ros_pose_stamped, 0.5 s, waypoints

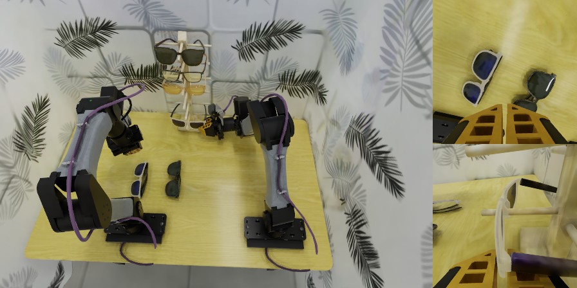R 370 35 59, -8 99 -12, 99 6 -11, 4. L 206 236 159, 10 -10 -99, 44 -89 14, 0. Camera -195 -49 871, 52 2 -86, 4 -100 0
right_pose: {position: {x: 0.3696, y: 0.0351, z: 0.0590}, orientation: {x: -0.537, y: -0.521, z: -0.424, w: 0.510}}
right_gripper: {position: 0.0044}
left_pose: {position: {x: 0.2057, y: 0.2358, z: 0.1588}, orientation: {x: 0.970, y: 0.231, z: 0.039, w: 0.061}}
left_gripper: {position: 0.0000}

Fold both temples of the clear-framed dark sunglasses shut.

right_pose: {position: {x: 0.3755, y: 0.0373, z: 0.0747}, orientation: {x: -0.524, y: -0.531, z: -0.439, w: 0.500}}
right_gripper: {position: 0.0000}
left_pose: {position: {x: 0.2057, y: 0.2358, z: 0.1586}, orientation: {x: 0.970, y: 0.231, z: 0.039, w: 0.061}}
